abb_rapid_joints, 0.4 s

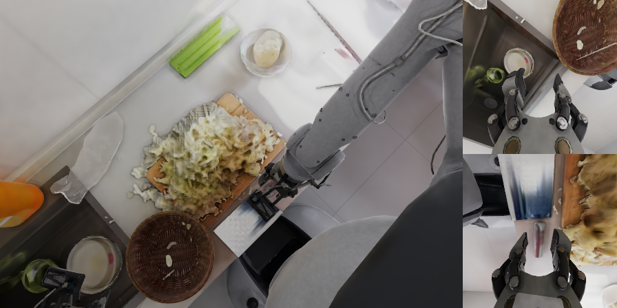R joints -153 52 124 -132 -16 5 30, 217 -100 249, -1 33 -94, 100 -3 -2, 49. L joints 9 4 2 -109 21 -38 -38, 339 384 331, 24 -35 -91, -82 -57 1, 54. Camera 247 28 1064, 14 -14 -98, -69 -72 0
T_ROB_R: MoveAbsJ [-153.3,52.3,123.6,-131.6,-15.9,5.3,30.2], vmax, fine, tool0;
T_ROB_R: g_MoveTo 48.7;
T_ROB_L: MoveAbsJ [9.5,4.4,2.5,-109.0,21.1,-37.7,-38.2], vmax, fine, tool0;
T_ROB_L: g_MoveTo 53.9;

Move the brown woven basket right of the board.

T_ROB_R: MoveAbsJ [-153.0,54.3,139.5,-130.0,9.9,17.3,34.0], vmax, fine, tool0;
T_ROB_R: g_MoveTo 45.1;
T_ROB_L: g_MoveTo 54.5;
